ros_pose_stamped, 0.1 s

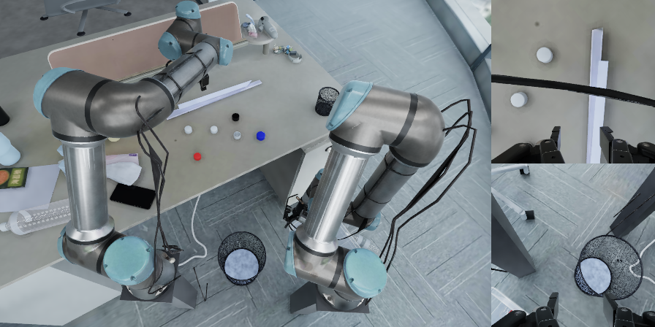R 232 -190 590, -30 26 -92, 41 90 12, 53. L 714 220 909, 2 -2 -100, 83 56 1, 47. Camera -154 11 1708, 53 1 -85, 5 -100 2
right_pose: {position: {x: 0.2317, y: -0.1899, z: 0.5903}, orientation: {x: -0.196, y: -0.959, z: -0.097, w: 0.178}}
right_gripper: {position: 0.0534}
left_pose: {position: {x: 0.7140, y: 0.2202, z: 0.9089}, orientation: {x: 0.468, y: 0.884, z: -0.002, w: 0.012}}
left_gripper: {position: 0.0470}

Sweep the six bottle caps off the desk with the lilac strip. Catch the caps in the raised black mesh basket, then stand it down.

right_pose: {position: {x: 0.2025, y: -0.1565, z: 0.4807}, orientation: {x: -0.220, y: -0.941, z: -0.109, w: 0.233}}
right_gripper: {position: 0.0529}
left_pose: {position: {x: 0.7529, y: 0.2025, z: 0.8626}, orientation: {x: 0.487, y: 0.873, z: -0.002, w: 0.001}}
left_gripper: {position: 0.0467}
